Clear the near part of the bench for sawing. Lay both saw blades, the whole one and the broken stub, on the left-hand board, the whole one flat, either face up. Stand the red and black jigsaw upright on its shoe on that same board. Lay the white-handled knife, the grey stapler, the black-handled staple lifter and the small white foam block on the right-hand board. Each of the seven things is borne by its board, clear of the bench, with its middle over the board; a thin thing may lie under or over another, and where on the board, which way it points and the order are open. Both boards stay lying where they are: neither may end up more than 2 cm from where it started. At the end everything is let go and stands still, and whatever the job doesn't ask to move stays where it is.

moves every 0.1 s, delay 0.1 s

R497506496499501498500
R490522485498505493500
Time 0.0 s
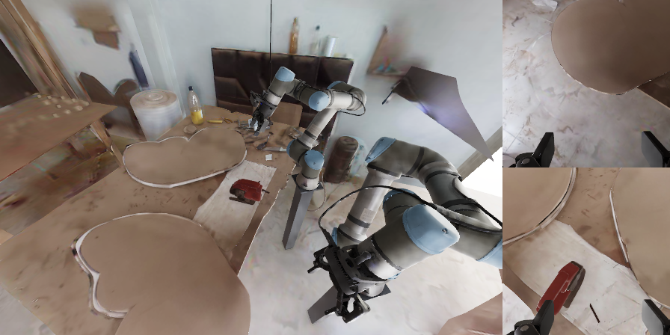C545 R498649458453587489478500597088 L540650278453587488476500597088

R481547470497511487500
R475570457496517481500
R476588451496521477500
R482597452498524475500
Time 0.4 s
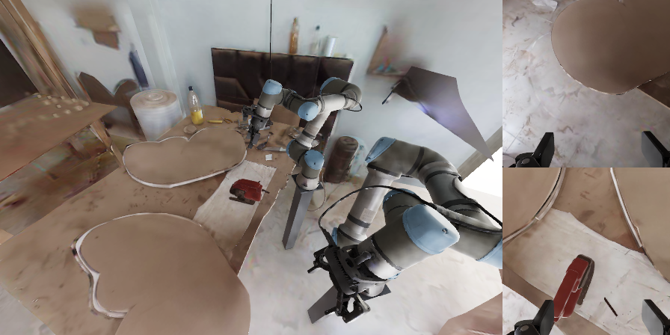C545 R492667447466594491493507600088 L540650278453587488476500597088

R491598456501525475500
R498590464503523478500
R503574473503519483500
R504549484502513489500
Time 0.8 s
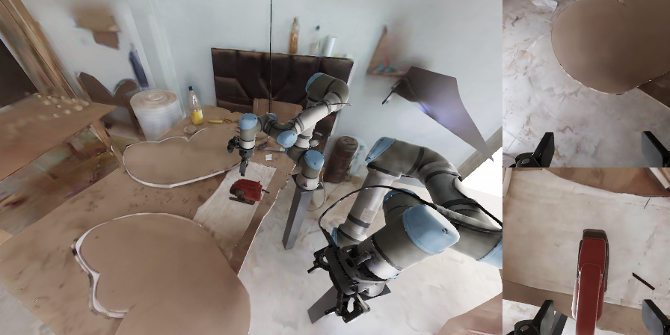C545 R489700432494600498524503597088 L540650278453587488476500597088

R503522493501506495500
R501505498
hold
hold
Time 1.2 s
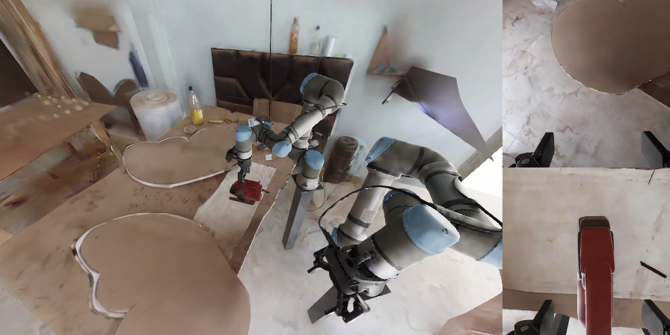C545 R489709429500600500532500595088 L540650278453587488476500597088

hold
R499505501500499500482
R497510503500498500482
R497514503500498500484
R498514502
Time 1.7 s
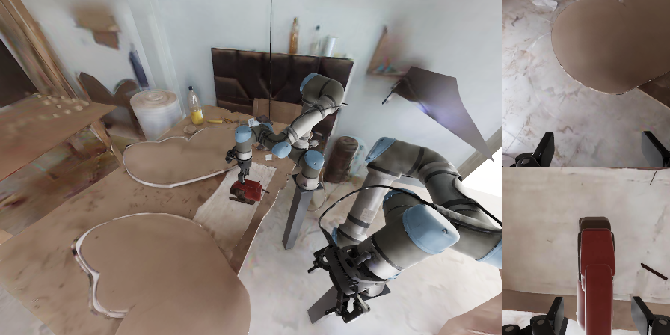C545 R489711430500600500531500595070 L540650278453587488476500597088

R500515501
R500515500
R500515500
R499515500
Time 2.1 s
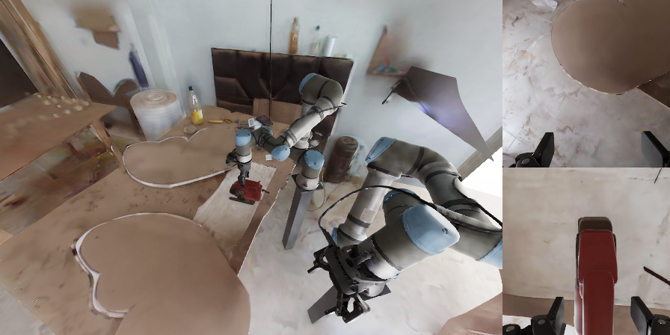C545 R489716430500600500530500595070 L540650278453587488476500597088

R500515500
R500515500
R500515501
R499515500
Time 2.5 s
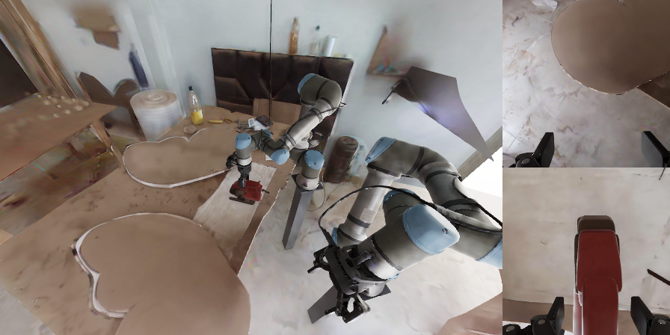C545 R489721430500600500530500595070 L540650278453587488476500597088

R500510500
R500508500
R500508500
R500509500
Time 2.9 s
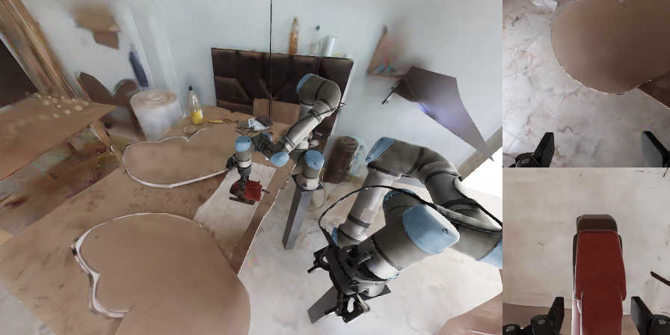C545 R489724430500600500530500595070 L540650278453587488476500597088

R500507500
R500503500500500500460
R500501500500500500460
R500500500500500500460
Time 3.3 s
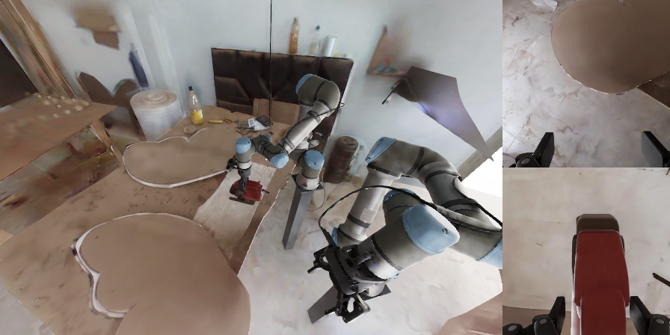C545 R489726430500600500530500595060 L540650278453587488476500597088

R500500500500500500460
R500500500500500500460
R500500500500500500460
R500497500500500500460
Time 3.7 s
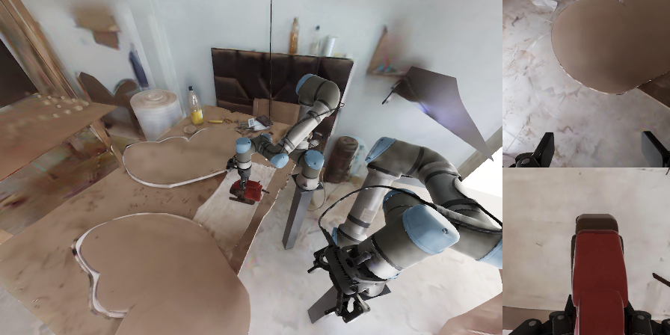C545 R489726430500600500530500595045 L540650278453587488476500597088

R500494500
R500488500
R498482499
R496478495
